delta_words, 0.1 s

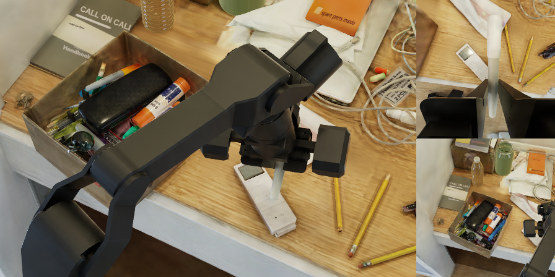R 99 794 495, 20 96 17, 95 -15 -27, 11. Camera 932, 0 83 56, 100 0 0

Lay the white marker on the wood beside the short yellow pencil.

R right 41 down 45 near 10 tipnear 4 ccw 6 tipright 1 close 11
